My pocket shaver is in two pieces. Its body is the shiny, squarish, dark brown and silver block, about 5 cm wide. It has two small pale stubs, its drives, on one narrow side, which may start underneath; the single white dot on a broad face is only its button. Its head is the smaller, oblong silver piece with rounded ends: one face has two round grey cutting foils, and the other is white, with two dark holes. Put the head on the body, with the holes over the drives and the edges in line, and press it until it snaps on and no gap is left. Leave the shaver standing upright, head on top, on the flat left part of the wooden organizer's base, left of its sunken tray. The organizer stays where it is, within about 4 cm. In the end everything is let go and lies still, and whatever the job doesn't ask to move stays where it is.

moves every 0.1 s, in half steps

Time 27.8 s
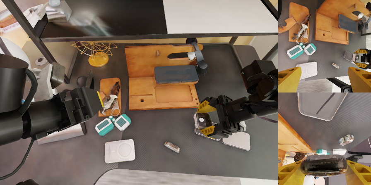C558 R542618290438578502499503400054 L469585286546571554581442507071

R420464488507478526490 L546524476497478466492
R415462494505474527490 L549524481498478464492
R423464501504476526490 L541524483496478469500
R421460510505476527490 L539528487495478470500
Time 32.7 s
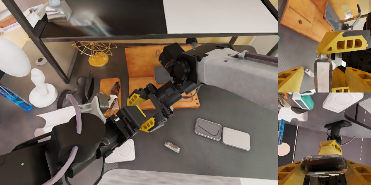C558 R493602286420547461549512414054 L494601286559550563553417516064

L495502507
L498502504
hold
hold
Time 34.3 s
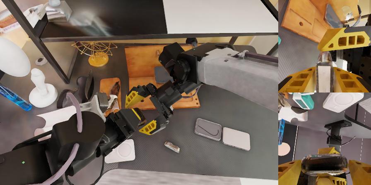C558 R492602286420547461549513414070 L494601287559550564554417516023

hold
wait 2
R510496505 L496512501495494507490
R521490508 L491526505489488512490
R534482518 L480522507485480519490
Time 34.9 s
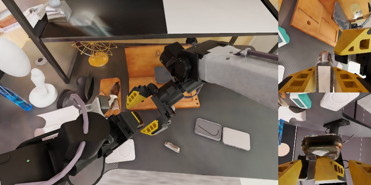C558 R494600286421547460550510414071 L492608286553559561561424521023

R546478529505500503500 L474500512483472517490
R554478522516498500500 L471456536485468513490
R557480511526494499500 L472426556485468510490
R557484490534490494500 L479430579482470510490
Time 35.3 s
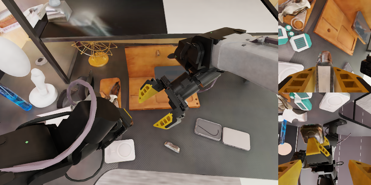C558 R503598288422549461549510414071 L484607290532575558569439540023

R558480476545488490500 L490448589479474510490
R543478473540490491500 L503468564484484503490
R542488463533490489500 L515494556483492505490
R541504459529490488500 L522510558480494507490
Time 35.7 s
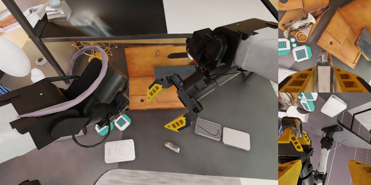C558 R509593285425558468554525420071 L482606301520584550568451555023

R542510460526492488500 L521516561483492507490
R543506470529488488500 L526526557482492510490
R545506479530486489500 L533530556481492511490
R543510486529484491500 L535530555484490509490
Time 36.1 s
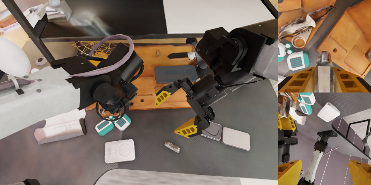C558 R514592282429565473559534427071 L485614309509592538570467563023

R551518506529480493500 L540534552481486511490
R552524523529478496500 L542530548479484513490
R545524530527480498500 L542520545487484509490
R540526524529480496500 L540514537488482508490
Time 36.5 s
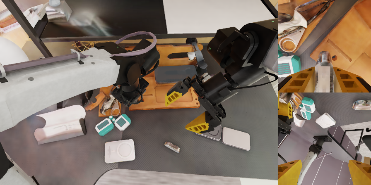C558 R521595285432569476565541436071 L490622315498597525569483570023

R537526512527482498500 L539506530488482508490
R536524508526486496500 L542504530491484508490
R534526502521488497500 L540506524494486505490
R529524491517490495500 L531502518497488503490
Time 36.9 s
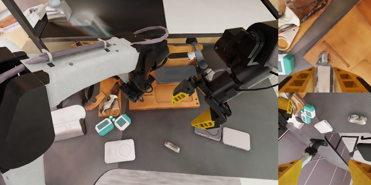C558 R525597288434572479568547444071 L493624319491598517566493575023

R525520483516492497500 L529500512500490503490
R521514479514494495500 L528500510500490503490
R520510480513496497500 L528502508498492504490
R520510480513496497500 L528502508498492504490
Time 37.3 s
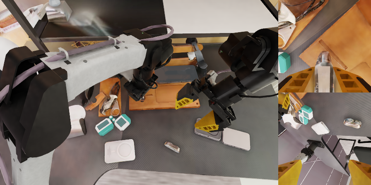C558 R528599286435574481571549449071 L496626320488598512563498578023

R521512482513496497500 L525502507500494503490
R515510484510496496500 L522498504503494500490
R511508488506498498500 L518496503
R508508491 L517494501
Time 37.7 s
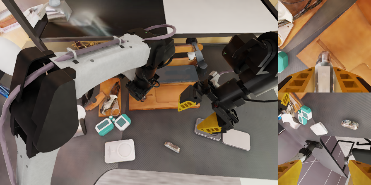C558 R529599285436575483571551452071 L496626321487598511562499579023

R508508491 L517494501
R508508491 L516496500
R508508491 L516496500
R506506492 L513498499
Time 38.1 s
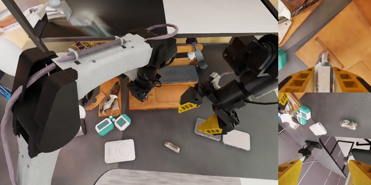C558 R530600284436575483572551452071 L498626321487598512561499579023

R505502496 L506498500
hold
hold
hold
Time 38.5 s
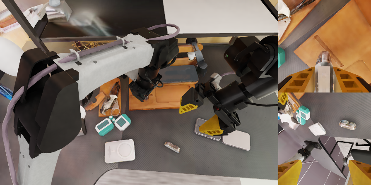C558 R530600284436575484572551453071 L499626321487598512561498580023

hold
hold
hold
hold
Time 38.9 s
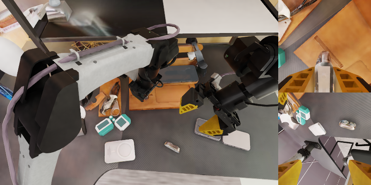C558 R530600284436575484572551453071 L499626321487598513561498580023

R497522500496500490500 L499506498498500501490
R496546501493500483500 L499510496497500503490
R494570500484502469506 L500518497
R492586494474504459506 L500522497495500504490
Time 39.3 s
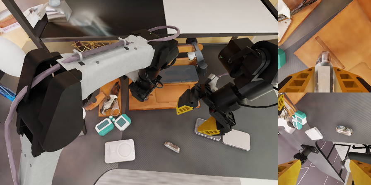C558 R530604285441579485575548454073 L498627321485598512561500580023

R494602490471506451514 L502520499
R498606486469508447511 L503516500
R502580487474508459505 L503508500
R504576486479508467500 L503504500
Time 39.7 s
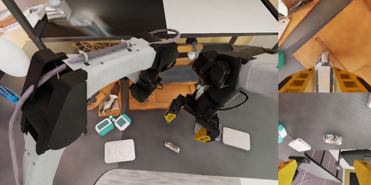C558 R529618284460588476583524449086 L498629320484598510561502580023

R502580485485508473500 L501504502
R500564482486504478500 L501506502
R501542483486504483500 L503506500
R501522492491504489500 L502504499500500500525
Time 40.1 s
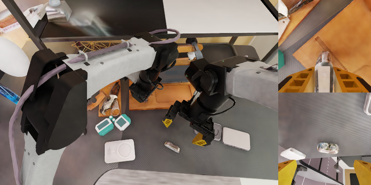C558 R529625283466590473584516447086 L498629320484598510561502580023

R500516494493502492500 L500504497498500501525
R499516493492502494500 L499504498498500501517
R499516493492500494500
R498514494493500495500
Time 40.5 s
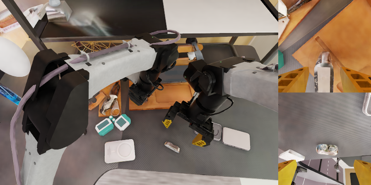C558 R529627282468590472583513446086 L498630320483598510561503579047

R499508496
L503486500
L504472499
L505450496
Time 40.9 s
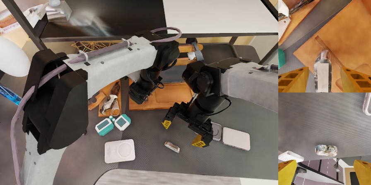C558 R529627282469590471583512446086 L498627320483598509561503579047

L505436493
L491426489505506496500
L477422486509510495500
L469424482507512496500
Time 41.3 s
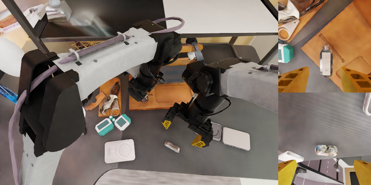C558 R529627282469590471583512446086 L498619319484598511562502579047

L452418476512520495500
L434426470512526495500
L424432465512530495500
L417432475513534497500
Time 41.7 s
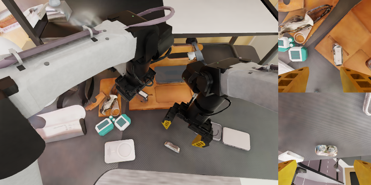C558 R529628282469590471583512446086 L491609314489598518570495571047

L412436481516536497500
L417446485514534498500
L417448493514538498500
L416448504514540498500
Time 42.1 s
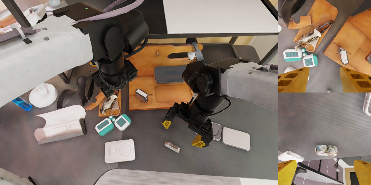C558 R529628282469590471583512446086 L479600314495596527579487560047

L429456507510538499500
L435456511511540498500
L441456515512544495500
L442460513510540496500
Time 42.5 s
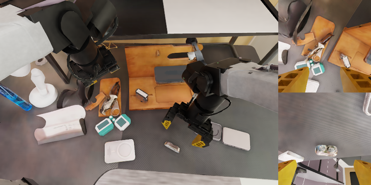C558 R529628282469590471583512446086 L468593318501594535587482547047

L445456511510540496500
L451458508510538496500
L457456508510536494500
L464452508512532492500
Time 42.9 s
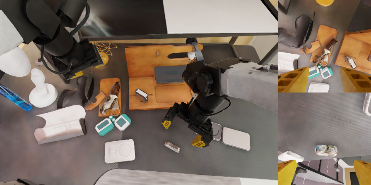C558 R529628282469590471583512446086 L460590321504593536591482536047

L479454503512526492500
L484454500512522492500
L486454496512520492500
L483454496510516494500
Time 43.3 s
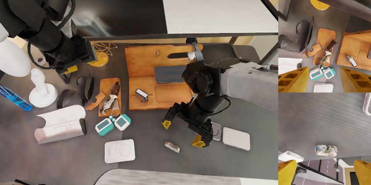C558 R529628282469590471583512446086 L456587323509592537594480527047

L483456493510514494500
L485458495510514494500
L483460493510512494500
L486458493510512494500
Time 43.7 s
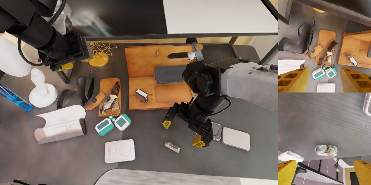C558 R529628282469590471583512446086 L454585324511592537595479524047

L488460492510512494500
L493464492510510494500
L495468491509508495500
L498470491509506495500
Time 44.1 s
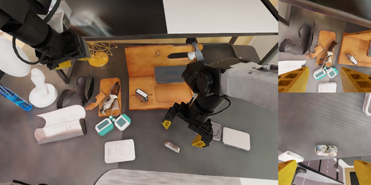C558 R529628282469590471583512446086 L453584324512592538595478522047

L498470491509506495500
L496470490509506495500
L496470490509504495500
L498474491507504496500
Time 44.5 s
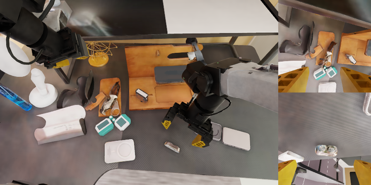C558 R529628282469590471583512446086 L452581323514590540595476520047

L500486494
hold
hold
hold
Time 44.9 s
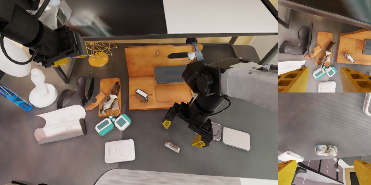C558 R529628282469590471583512446086 L453580323515590541595475518047

hold
R493510495496498498500
R488520492495494497500
R484532485490490495500
R484534485490490495500
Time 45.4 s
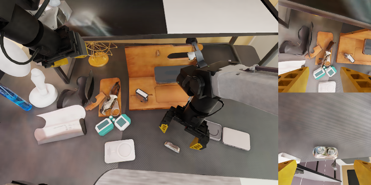C558 R527630280471590466585508449086 L453580323515590541595475518047

R487526488492492497500
R489522491493496498500
R490518495496498498500
R493518495496500498500
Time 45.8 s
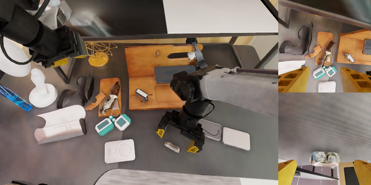C558 R525635278475588461588504452086 L453580323515590541595475518047

R495516494495500497500
R496512495
R496512495496502498500
R496512495496502498500
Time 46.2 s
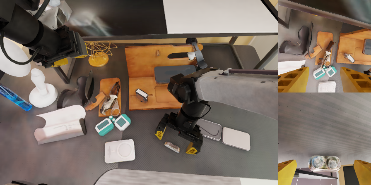C558 R525637277476588458588501452086 L453580323515590541595475518047

R495514494493502498500
R495510494495502497500
R496504498
R497500503
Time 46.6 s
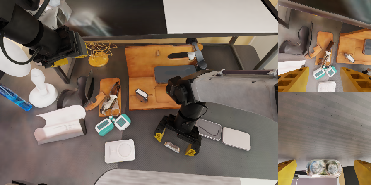C558 R524639276478587456588499453086 L453580323515590541595475518047

R498500504
R497500503
R497500503
hold
R498498501500502503460
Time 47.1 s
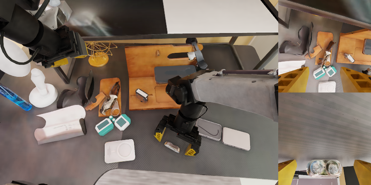C558 R524639276478587456588498452076 L453580323515590541595475518047

R498498501500502503460
R498498501500500503474
R498498501500500503488
R498498501500500503489
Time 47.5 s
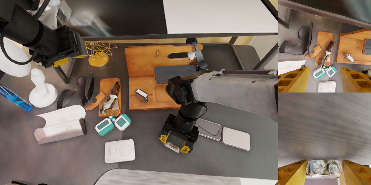C558 R524639276477587456588498452051 L453580323515590541595475518047

R498498501500502503489
R497482503501502502490
R494466502
R486444515512502495490
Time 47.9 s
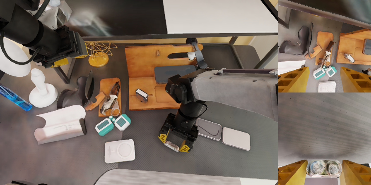C558 R523638277477587456587499451051 L453580323515590541595475518047

R480426523521504490490
R472424532534504484490
R472430538544506477490
R479444537546510470490
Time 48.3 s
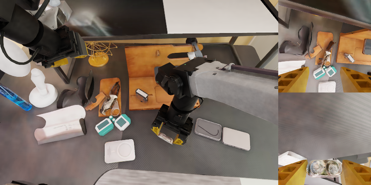C558 R517628281481593470587502451051 L453580323515590541595475518047

R483452539548512466490
R486456544550514466490
R486458547552514468490
R485456553555516468490
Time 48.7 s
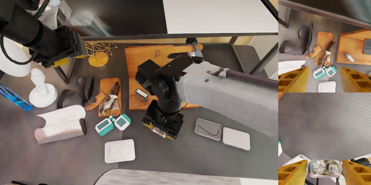C558 R512624285493599487586499449051 L453580323515590541595475518047

R485454556557516468490
R486456557557516468490
R488462559557514468490
R489470560556514467490
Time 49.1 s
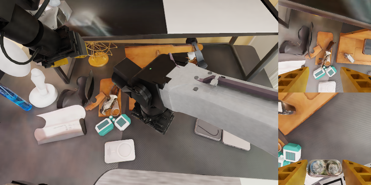C558 R506617292507599516584503446051 L453580323515590541595475518047

R490478559555514465490
R490480559556516464490
R490476559556516464490
R492474558558514466490
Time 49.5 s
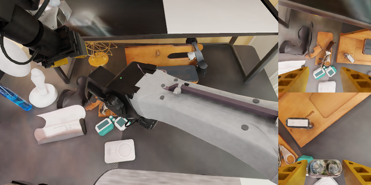C558 R501615299521590538582505443051 L453580323515590541595475518047

R492472558558514466490
R495472558559512464490
R493472556560512466490
R503476543546510473490
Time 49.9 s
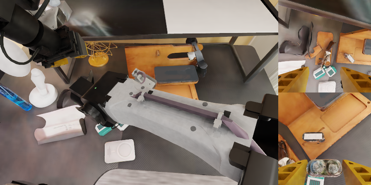C558 R497614306534576556580508440051 L453580323515590541595475518047

R503478540543508476490
R502478538541506477490
R499482535538506477490
R501486526531504478490
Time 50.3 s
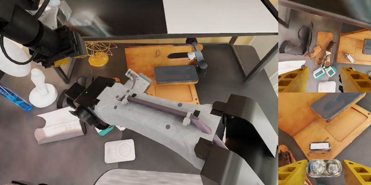C558 R496614311542564564578510439051 L453580323515590541595475518047

R504488523525502483490
R504488523522500486490
R503490521522500486490
R503494521522500486490
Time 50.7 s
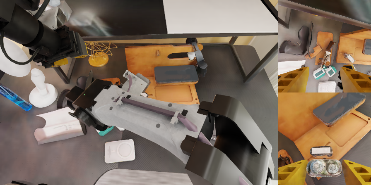C558 R496615313546558568578510439051 L453580323515590541595475518047

R503496521521502487490
R505492517518500490490
R503488513515500492490
R505488512512500492490
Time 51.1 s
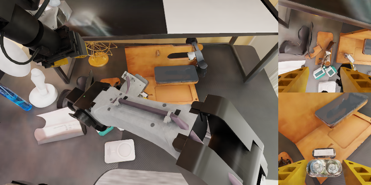C558 R496616314546555569578511439051 L453580323515590541595475518047

R507488508511500491490
R507488508511500491490
R507488508511500491490
R505492506508500493490
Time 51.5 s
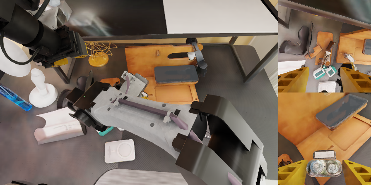C558 R496615315547552571578512439051 L453580323515590541595475518047

R502494506506500495490
R503498503
R501498502
hold
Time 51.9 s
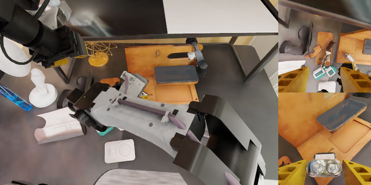C558 R497614316548549572579512439051 L453580323515590541595475518047

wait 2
R502504506497500500490
R508508512496500498490
R511512522495500494490
R517516528491498489490
R521520533491498489490
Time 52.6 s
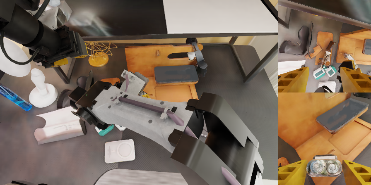C558 R498615318549549572579509439051 L453580323515590541595475518047

R521520533491498489490
R514514519492498491490
R511520512491496489490
R505522509493498492490
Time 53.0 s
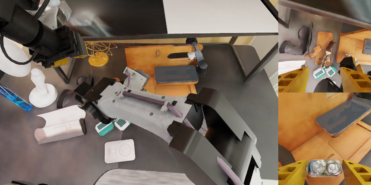C558 R499618321551549571580505440051 L453580323515590541595475518047

R505518506495498494490
R505520506495500494490
R505518506496500495490
R505520506496500495490
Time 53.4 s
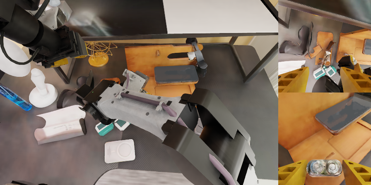C558 R499620321551549570580502440051 L453580323515590541595475518047

R505518506496500495490
R504520505
R504520505
R504518502493500498490
